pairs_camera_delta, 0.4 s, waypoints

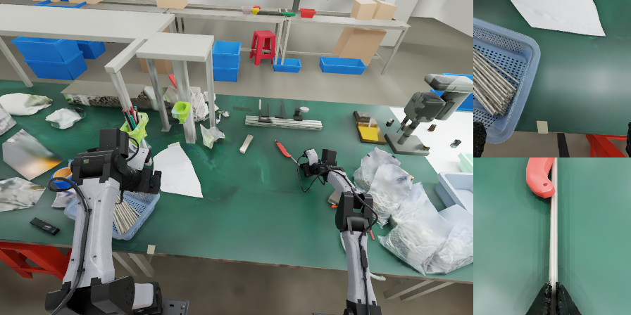R 345 47 1165, -38 -9 92, 88 -32 34, 6. L -289 82 683, -2 27 96, 100 7 0, 94. Camera 877, 3 -70 -72

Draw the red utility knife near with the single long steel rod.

R: position x=-32 y=+39 z=-33 rotation rx=-1.4 ry=-13.8 rz=-14.3 grip=-6 | L: position x=+0 y=+0 z=+0
